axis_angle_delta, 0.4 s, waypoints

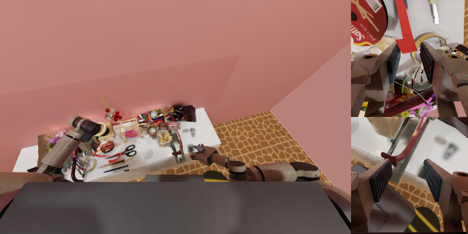R 344 -111 165, 44 37 -82, 65 -76 0, 40. L 348 528 89, -21 20 -96, -97 8 23, 25. Base. Head 0 58. Camera 129 -2 878, 53 -1 -85, 0 -100 0

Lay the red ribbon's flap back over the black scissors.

right position: 0.0 0.0 0.0; gripper: 4.0
left position: -0.7 -1.3 -0.2; rotation: -0.03 0.40 0.92 11.9; gripper: 2.0
base: 0.0 0.0 0.0
